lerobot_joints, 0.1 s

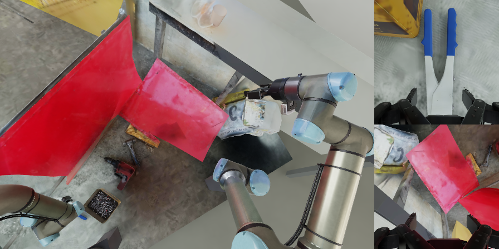R joints 45 -127 111 -96 -70 -41, 377 -459 863, 48 1 -88, -1 100 1, 88. L joints 106 -6 118 -201 -99 -20, 317 587 27, 0 -15 -99, -59 80 -12, 79. Camera 228 62 1422, 20 -32 -93, -43 -88 21
{"right_j1.pos": 45.2, "right_j2.pos": -126.7, "right_j3.pos": 111.0, "right_j4.pos": -95.9, "right_j5.pos": -70.2, "right_j6.pos": -40.5, "right_grip.pos": 100, "left_j1.pos": 105.6, "left_j2.pos": -5.5, "left_j3.pos": 118.4, "left_j4.pos": -201.3, "left_j5.pos": -98.5, "left_j6.pos": -20.0, "left_grip.pos": 90}

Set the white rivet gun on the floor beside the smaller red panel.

{"right_j1.pos": 45.2, "right_j2.pos": -126.7, "right_j3.pos": 111.0, "right_j4.pos": -95.9, "right_j5.pos": -70.2, "right_j6.pos": -40.5, "right_grip.pos": 100, "left_j1.pos": 105.5, "left_j2.pos": -4.8, "left_j3.pos": 117.6, "left_j4.pos": -201.4, "left_j5.pos": -98.5, "left_j6.pos": -20.1, "left_grip.pos": 82}
